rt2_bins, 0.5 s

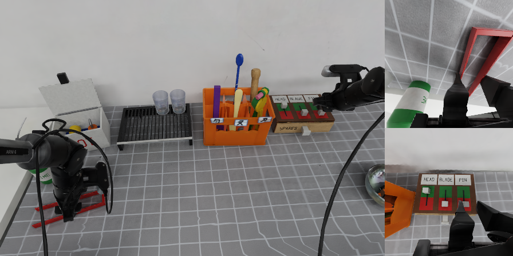R 522 -358 100, 57 0 -82, 0 -100 0, 34. L 259 371 16, -11 33 -94, -95 -31 0, 44. Camera 11 35 589, 66 2 -75, 0 -100 -3

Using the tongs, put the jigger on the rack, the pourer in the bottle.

0 128 128 128 128 128 128 169 130 128 149 128 123 131 145
